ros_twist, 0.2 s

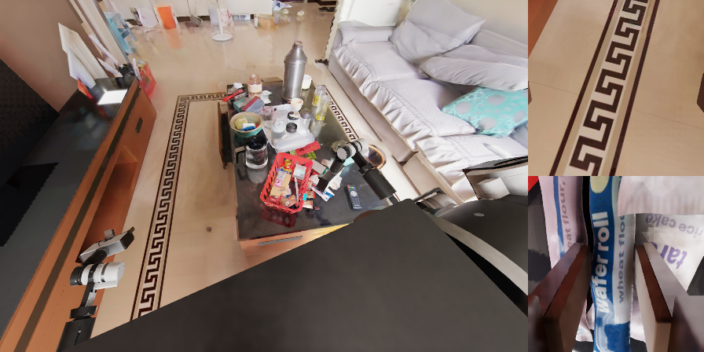R 470 -518 29, 0 0 -100, 37 -93 0, 19. L 616 470 32, 72 1 -69, 3 -100 1, 74. Base. Head -23 54. Camera 133 -27 864, 53 -22 -82, -38 -93 1

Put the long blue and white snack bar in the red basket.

right_twist: {linear: {x: -0.088, y: -0.030, z: 0.033}, angular: {x: -0.10, y: 0.28, z: 0.00}}
right_gripper: {position: 0.013}
left_twist: {linear: {x: 0.000, y: 0.000, z: 0.000}, angular: {x: 0.00, y: 0.00, z: 0.00}}
left_gripper: {position: 0.074}
cmd_vel: {linear: {x: 0.000, y: 0.000}, angular: {z: 0.00}}
head: {pan: 0.00, tilt: 0.00}
